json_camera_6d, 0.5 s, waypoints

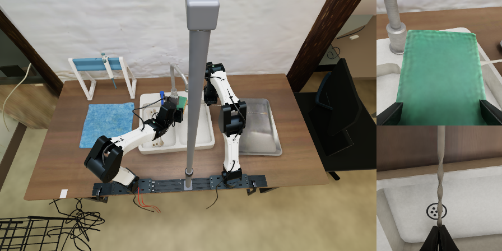R 114 -121 1018, -2 50 86, -3 86 -50, 4. L -56 -89 969, 31 -46 83, 95 17 -26, 57. Camera 999, 1 -48 -88
{"right": {"position": [0.114, -0.121, 1.018], "rotation": [0.999, 0.038, 0.002, -0.032, 0.864, -0.503], "gripper": 0.004}, "left": {"position": [-0.056, -0.089, 0.969], "rotation": [0.017, -0.872, -0.490, 0.951, 0.165, -0.261], "gripper": 0.057}}

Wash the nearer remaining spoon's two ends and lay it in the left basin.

{"right": {"position": [0.116, -0.122, 1.016], "rotation": [0.999, 0.039, -0.008, -0.038, 0.872, -0.488], "gripper": 0.000}, "left": {"position": [-0.056, -0.089, 0.969], "rotation": [0.023, -0.870, -0.492, 0.951, 0.171, -0.258], "gripper": 0.016}}
